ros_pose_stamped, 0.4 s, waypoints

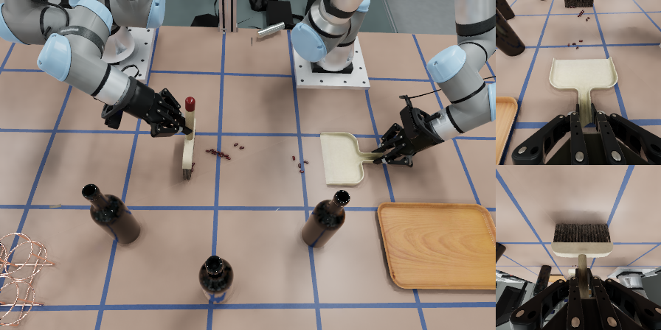R 395 -75 146, 1 70 -71, -100 1 -1, 21. L 397 458 20, 0 -55 -83, -100 1 0, 27. Camera 872 47 801, -49 4 -87, 1 100 4
right_pose: {position: {x: 0.3952, y: -0.0754, z: 0.1461}, orientation: {x: -0.651, y: 0.656, z: 0.266, w: 0.272}}
right_gripper: {position: 0.0206}
left_pose: {position: {x: 0.3973, y: 0.4582, z: 0.0200}, orientation: {x: 0.673, y: -0.681, z: 0.205, w: 0.204}}
left_gripper: {position: 0.0266}

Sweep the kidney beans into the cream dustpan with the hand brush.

right_pose: {position: {x: 0.3963, y: -0.0385, z: 0.1467}, orientation: {x: -0.652, y: 0.656, z: 0.265, w: 0.273}}
right_gripper: {position: 0.0000}
left_pose: {position: {x: 0.3973, y: 0.4583, z: 0.0199}, orientation: {x: 0.673, y: -0.681, z: 0.205, w: 0.204}}
left_gripper: {position: 0.0000}
